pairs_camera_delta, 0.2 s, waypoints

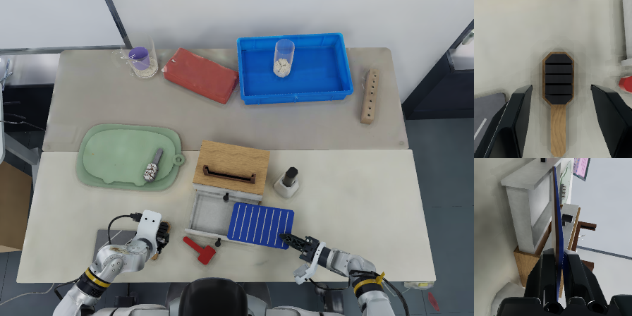R 124 210 977, -85 -33 42, -29 -39 -88, 4. L -217 206 1027, 15 -15 98, 96 24 -11, 46. Camera 1085, -1 -35 -94

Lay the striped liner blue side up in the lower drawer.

R: position x=+1 y=-17 z=-1 rotation rx=-0.1 ry=+0.2 rz=-1.1 grip=-4 | L: position x=-1 y=+0 z=+0 rotation rx=+0.1 ry=-0.5 rz=+0.2 grip=+1
